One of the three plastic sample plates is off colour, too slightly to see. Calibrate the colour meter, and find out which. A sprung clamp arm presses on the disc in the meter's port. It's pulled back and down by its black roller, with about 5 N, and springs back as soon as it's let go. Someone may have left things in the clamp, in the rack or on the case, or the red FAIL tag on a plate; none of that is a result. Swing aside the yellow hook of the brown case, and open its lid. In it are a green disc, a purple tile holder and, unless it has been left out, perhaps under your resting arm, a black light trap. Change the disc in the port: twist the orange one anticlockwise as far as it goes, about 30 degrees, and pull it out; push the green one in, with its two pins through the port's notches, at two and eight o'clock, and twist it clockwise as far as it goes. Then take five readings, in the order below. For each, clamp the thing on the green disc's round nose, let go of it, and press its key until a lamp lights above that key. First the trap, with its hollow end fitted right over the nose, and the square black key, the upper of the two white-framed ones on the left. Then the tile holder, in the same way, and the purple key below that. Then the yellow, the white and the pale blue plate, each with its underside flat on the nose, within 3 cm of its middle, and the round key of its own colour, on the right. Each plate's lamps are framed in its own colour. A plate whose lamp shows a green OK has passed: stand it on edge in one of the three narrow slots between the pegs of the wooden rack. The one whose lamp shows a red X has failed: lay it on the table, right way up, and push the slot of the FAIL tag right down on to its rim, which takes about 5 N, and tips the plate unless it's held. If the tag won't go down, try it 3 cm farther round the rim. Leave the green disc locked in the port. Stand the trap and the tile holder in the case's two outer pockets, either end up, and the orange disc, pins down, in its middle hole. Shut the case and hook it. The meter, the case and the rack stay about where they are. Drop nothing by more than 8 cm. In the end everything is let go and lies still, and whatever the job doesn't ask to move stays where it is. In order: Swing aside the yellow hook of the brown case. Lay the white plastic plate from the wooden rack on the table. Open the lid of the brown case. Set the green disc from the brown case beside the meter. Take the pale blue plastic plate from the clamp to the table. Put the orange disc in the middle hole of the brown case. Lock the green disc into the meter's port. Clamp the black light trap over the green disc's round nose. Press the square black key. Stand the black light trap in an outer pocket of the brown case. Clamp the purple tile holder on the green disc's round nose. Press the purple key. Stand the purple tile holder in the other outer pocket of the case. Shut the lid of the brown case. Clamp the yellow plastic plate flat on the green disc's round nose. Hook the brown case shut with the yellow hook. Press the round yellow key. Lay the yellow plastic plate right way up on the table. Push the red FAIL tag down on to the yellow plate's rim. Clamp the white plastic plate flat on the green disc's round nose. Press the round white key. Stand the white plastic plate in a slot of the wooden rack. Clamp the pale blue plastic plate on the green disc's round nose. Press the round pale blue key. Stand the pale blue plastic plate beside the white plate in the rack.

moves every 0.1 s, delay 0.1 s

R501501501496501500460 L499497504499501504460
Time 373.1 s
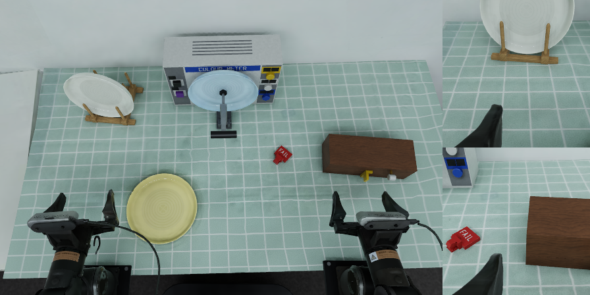C567 R571677299500535594600500500100 L421674298494534594600502506100

R503503502492502500460 L498495509498503509460
R505504504486503500460 L498490516498505516460
R507505506482503499469 L499482523500508520461
R509506508480504499482 L500478527501509522474
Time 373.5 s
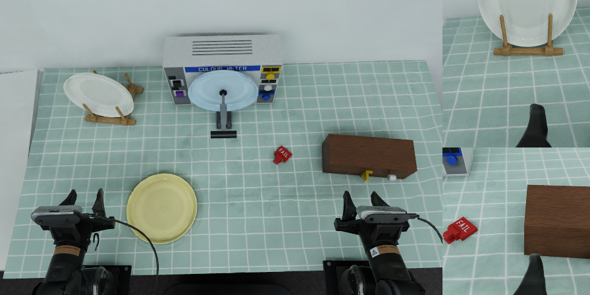C567 R572679300502547588600501497040 L420675301493539592599515501035

R511507509479504499494 L502477530501510523491
R512508510478503499500 L502479532501511523500
R514509511478503499500 L502480533501511523500
R515510512478502500500 L502481535501511523500
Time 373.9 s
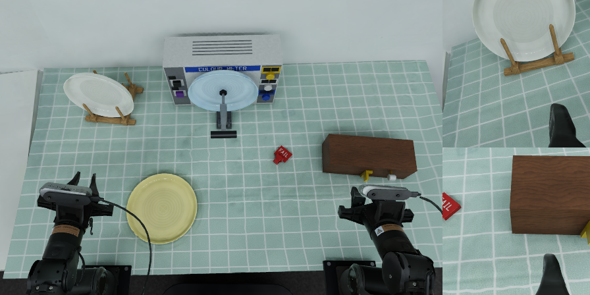C567 R576682303506568573600499492035 L420671310493540591591539490026

R515511512478501501500 L501482536501511522500
R517512512478501502500 L500483537501512522500
R518514512478500502500 L499483537501512522500
R520515512478500503500 L498484537500513521500
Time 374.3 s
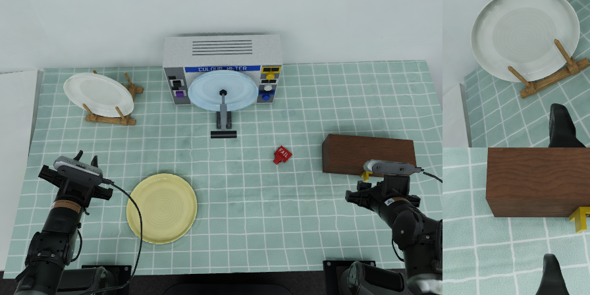C567 R581686307506584554600499490035 L419668321494541591576561478026

R522515512478500504500 L498485537500513521500
R516519510485500503500 L497486537500514520500
R508523509492499501500 L497488537500515519500
R503518505496499500500 L496489537499515518500
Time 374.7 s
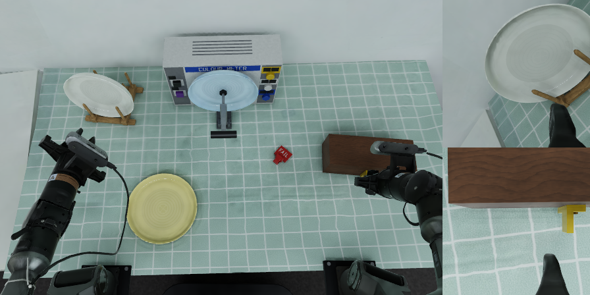C567 R586692310503593535599501490035 L417665332497542591554577466026

R502509504 L496490537499515518500
R501504501 L494490536499514519500
R501503499 L493491536500514519500
R500503499 L493491536500515519500
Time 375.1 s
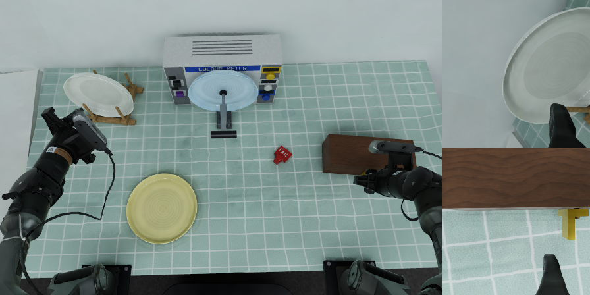C567 R587694311503593535599501490035 L414663344502545589530585456026

R500503500 L493492534500515519500
R500503499 L496493524500511513500
R501503499 L496495520500510511500
R500503499 L496495519500509510500
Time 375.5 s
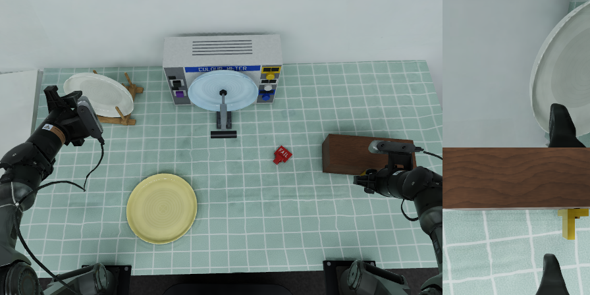C567 R587694311503593535599501490035 L412662353506547588509588453026

R500503499 L495495520500508510500
R500503499 L496495516500507508500
R500503499 L499498514500504504500
R500503499 L500500512
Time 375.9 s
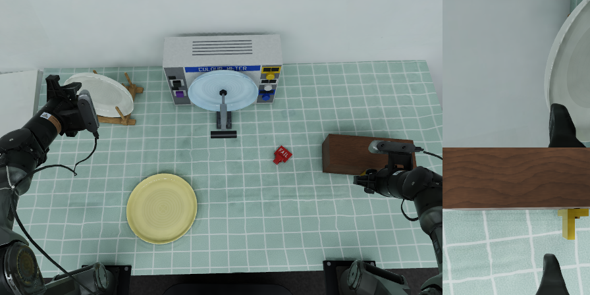C567 R587694311503593535599501490035 L410662358509549587496587452026

R500503499 L501501511
R500503499 L501500511
R501503499 L502499511
R500503500 L502499511
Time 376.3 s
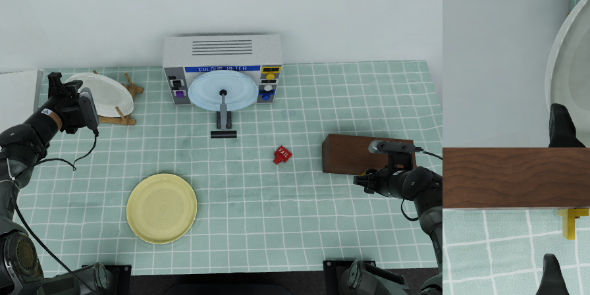C567 R587694311503594535599501490035 L411664360509549586496587451026

R500502500 L501498509
R500502500 L500497506
L499496505
L499496504
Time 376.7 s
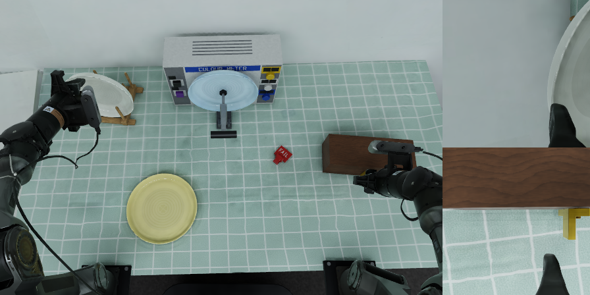C567 R587694311503594535599500490035 L411664362510549587496587451026

L499496504
L499496504
L499496504
L499496504
L499496504
L499496504
L499496504
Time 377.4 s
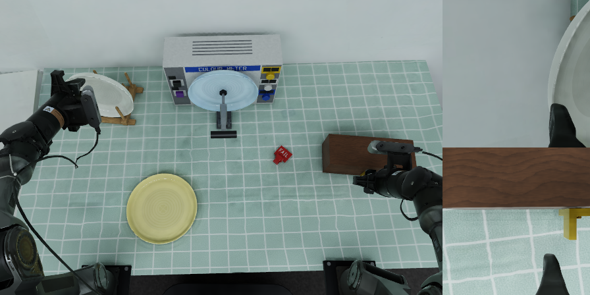C567 R587694311503594535599500490035 L411664362510549587495587451026

L499497503
L500498502
hold
hold
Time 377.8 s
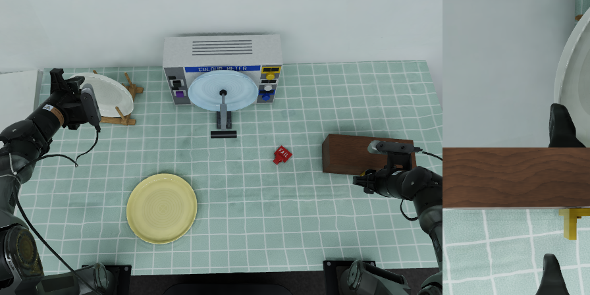C567 R587694311503594535599500490035 L411663363510548587496588452026

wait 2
R500510504 L501502510
R500519507 L502505520
R499526511 L503509526
R499527513 L503511527
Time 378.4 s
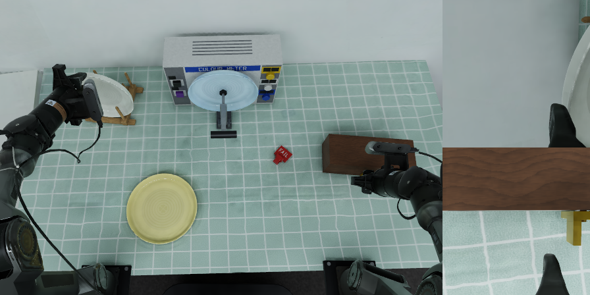C567 R587700313503594534600500491035 L412665368510548587497588452026

R493519511 L502508518
R487511508502500500500 L500504508
R483506505 L500500502
R482506503
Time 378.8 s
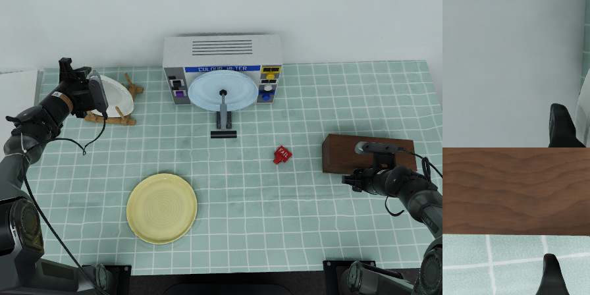C567 R583705316503594535600500492035 L412667372509549587497587451026

R483508502
R484510501
R490507500
R495504500
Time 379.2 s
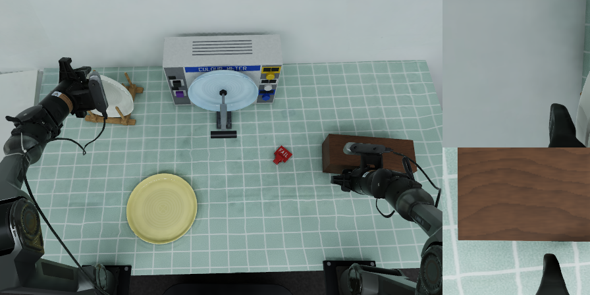C567 R578708316503593535600500491035 L412667372509549587497587451026

R503491498
R507481497
R515472496
R521465497
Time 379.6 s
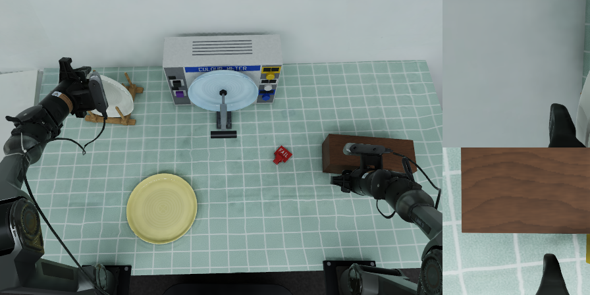C567 R580705315504594534600499491035 L412667372509549587496587451026

R530470498
R532478497
R529484497
R524487498
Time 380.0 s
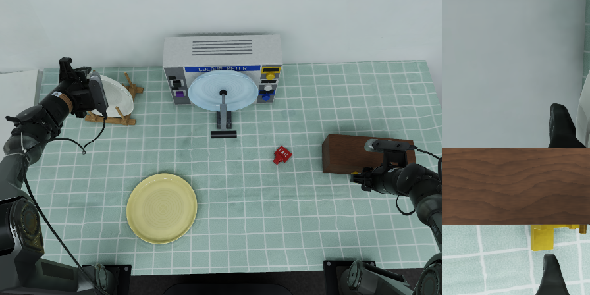C567 R590698313503594534600500490035 L412667372509549587496587452026

R520488499
R517489500
R514491500
R511493500
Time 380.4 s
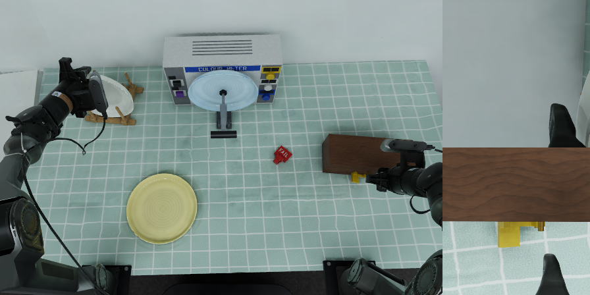C567 R596696313504594535600500491035 L412667372509549587496587452026

R509494500
R509495500
R509495501
R509495501
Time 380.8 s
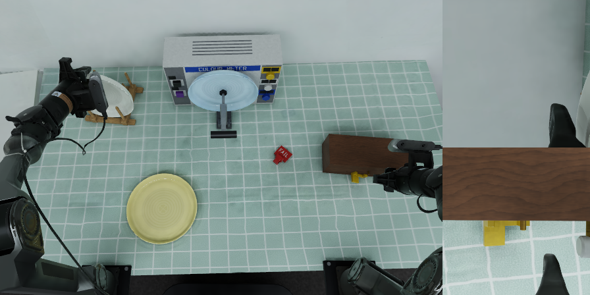C567 R599695313503594535600500491035 L412667372509549587496587452026

R506495501
R503496501
R501496501
R500497501
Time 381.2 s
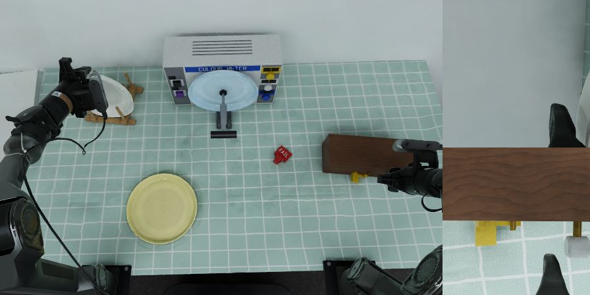C567 R601695312503594535600500492035 L412667372509549587496587452026

R500497501
R500497501
R500497501
R500496501
R500497501
R501497501
R501498501
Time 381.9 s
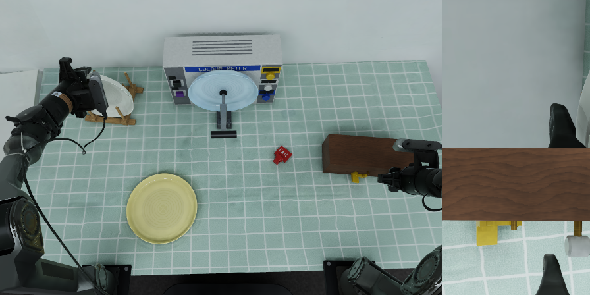C567 R600694312503594535600500491035 L412667372509549587496587452026

R501498501
R500498501
R500498501
hold
hold
R500498501
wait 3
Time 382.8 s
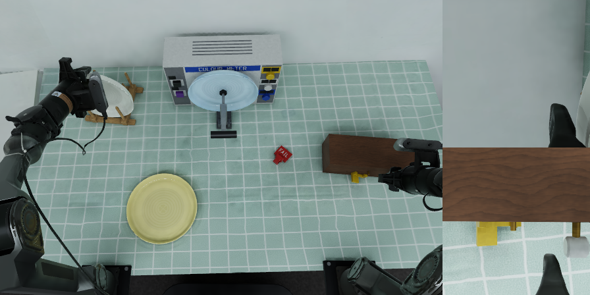C567 R601694313502594535600501491035 L412667372509549587496587452026

hold
R502508503 L500500500500501500474
R503516506 L500500500500501500474
R504523508 L501500500500501500489
R504527508
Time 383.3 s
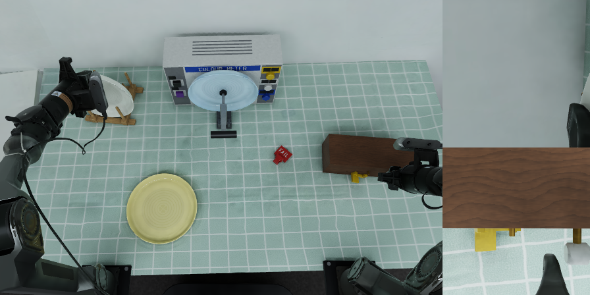C567 R602697314502593536600501490035 L412667372509548587496587452003

R502521505
R501512502
R499506499499500499465 L501497494504500499498
R499504498499500499465 L500493488508500499498
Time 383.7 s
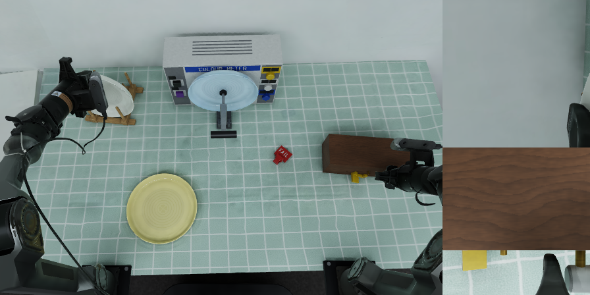C567 R602701316502593536600501490019 L412667372509548587496588452003

R499504498499500499481 L500484482511500499498
R500504498499500499485 L499475480513500499498
R501504498499500499485 L498464483511500499498
R501504498499500499485 L499457485509500499498
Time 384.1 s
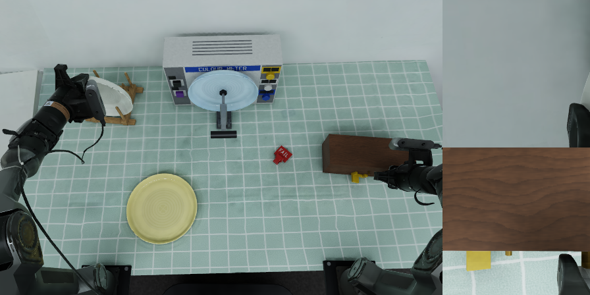C567 R602701316502593536600501491016 L411661367510537592496593463003

R501504498 L500466489506500499498
R501492504 L500464488506499498498
R501479510 L498458486507499499498
R503470519 L487460482506493497498
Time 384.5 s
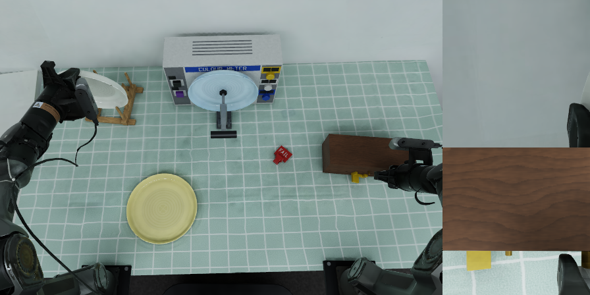C567 R602700317502594534600502491016 L411650363510531595498595469003

R504464527 L477468480504487496498
R503470524 L477481484502486496498
R504473530503501499490 L472492485501483495498
R504476534503501499490 L469499483500481493498
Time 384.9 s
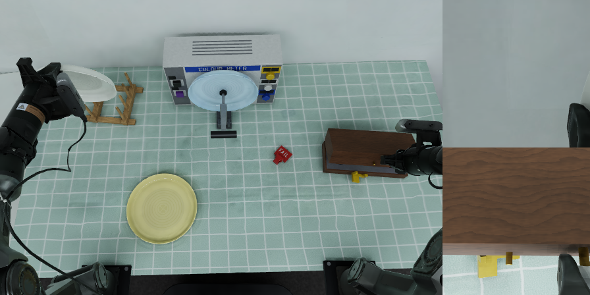C567 R602689324502594534600501492016 L406641359499527596504596473003

R504483529 L473502485499484493498
R504489531 L473504485498483492498
R504493535 L474506484498482491498
R503496529 L478507486499484492498
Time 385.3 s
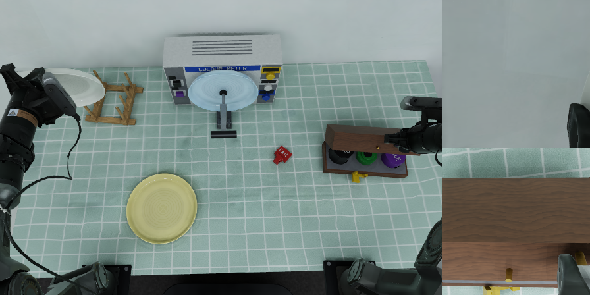C567 R603683336502593537600501492016 L397641354484528595516595474003

R504501531 L479510487498484490498
R503505534 L480513487497484488498
R503506528 L485512489497487489498
R503511527 L487516489496487488498
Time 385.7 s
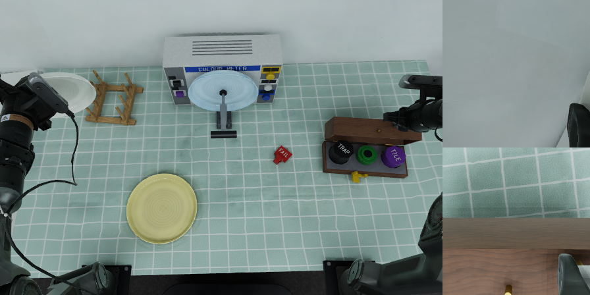C567 R604682348502593537600501492016 L390644351472533590531592476003

R503515529 L488521489495486485498
R503517528 L489527488493484482498
R503517523 L491532488492484481498
R502513512 L494536487490485480498
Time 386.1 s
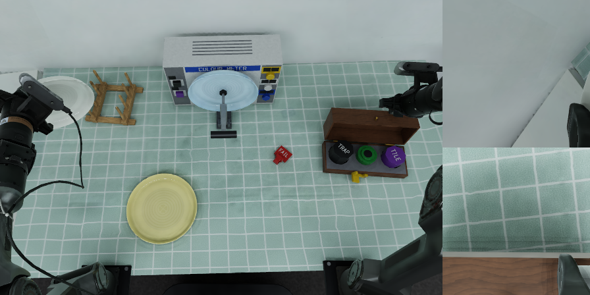C567 R605686357502593536600501492016 L387650348464542583549584479003

R501509504 L496536487490486480498
R501506500499501500525 L498536486489486480498
R500505498499501500525 L499534485490486480498
R500505498499501499518 L500531484491486480498
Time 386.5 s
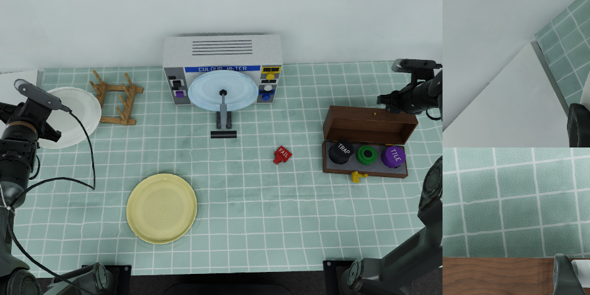C567 R605687359502593536600501491038 L386662343462559572570569480003

R501504498 L501529483491487481498
R500504499 L501527482491486481498
R500504499 L501527481491486480498
R500504499 L501526481492486480498
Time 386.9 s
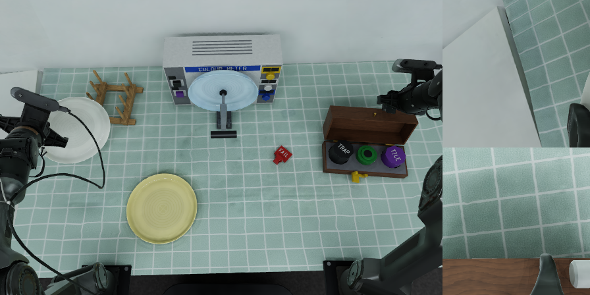C567 R605687359502593536600501490039 L387670338466573560585551486003

R500504499 L502525481492486480498
R500504499 L503525483492486480498
R500504499 L504524483491486480498
R501503499 L505524484491487479498
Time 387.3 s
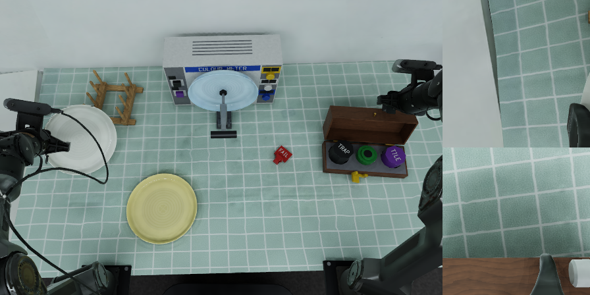C567 R605688358503594535600501490039 L387678332475584549595530498003

R501502500 L506524485492487479498
L507524486492488479498
L508524487492488479498
L509524488491488479498
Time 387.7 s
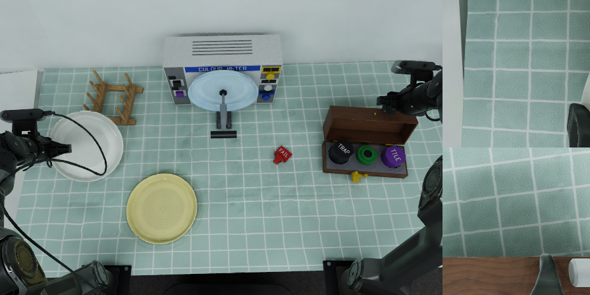C567 R605688358503594535600500491039 L389686328488592538599508511003

L509525488491489479498
L510525487491489478498
L510525486492488478498
L511525485492488478498
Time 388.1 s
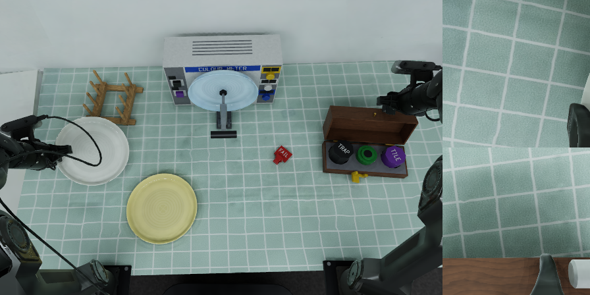C567 R606688358503593535600500491039 L391694324504596529596488526003

L511525484492489478498
L512525482491489478498
L514524481491489478498
L513517485493493484498
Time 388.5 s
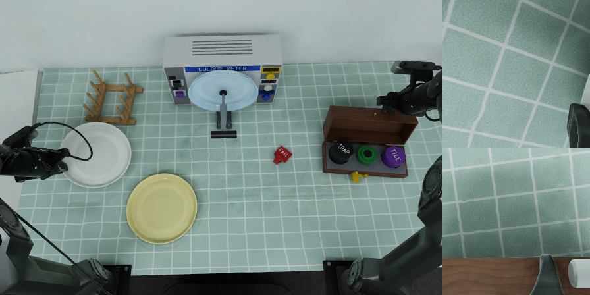C567 R606688358503594535600500491039 L392701320520595524586471542003

L512516487495495487498
L512516489496497489498
L511517489496497490498
L511514490497498491498
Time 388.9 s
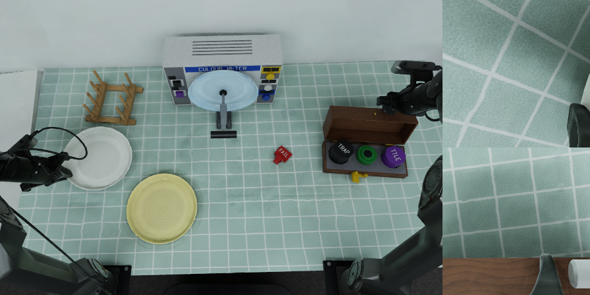C567 R606688358503594535600500491039 L393706318528593522580465548003

L510512492498499493498
L509511494499500495498
L508511495499501497498
L506512495
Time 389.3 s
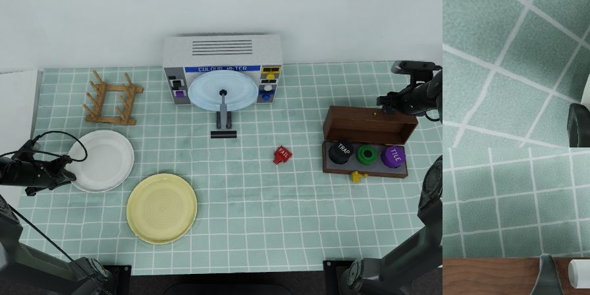C567 R606688358503594535600500491039 L394709317531593521578462550003

L506512496
L507509496499501497498
L507507495499501497498
L506506494
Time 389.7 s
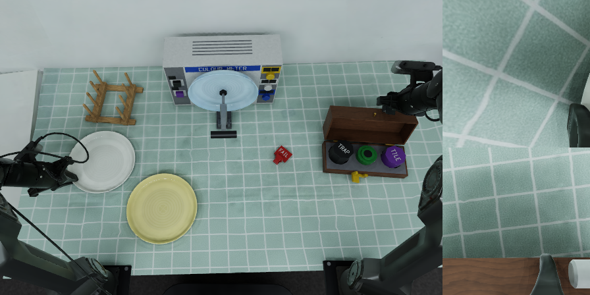C567 R606688358503594535600500491039 L394711317532592522578461549003

L506505494
L506505494
L506505494
L506505494
L506505494
